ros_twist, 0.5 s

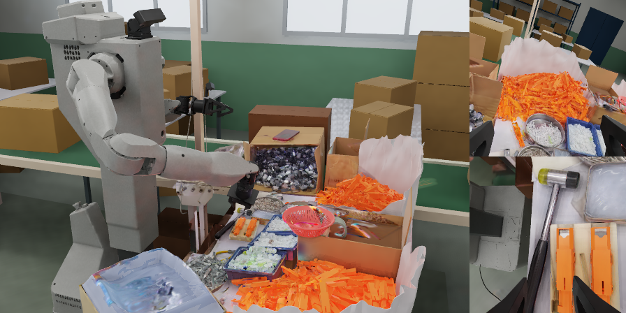R 524 -84 103, -30 45 -84, 95 10 -28, 39. L 359 222 389, 100 -1 0, -1 -94 34, 89. Camera 1044 -1597 886, -32 88 -34, 94 34 0

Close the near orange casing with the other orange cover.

right_twist: {linear: {x: 0.000, y: 0.001, z: 0.001}, angular: {x: 0.00, y: 0.00, z: 0.00}}
right_gripper: {position: 0.039}
left_twist: {linear: {x: 0.000, y: 0.000, z: 0.000}, angular: {x: 0.00, y: 0.00, z: 0.00}}
left_gripper: {position: 0.089}
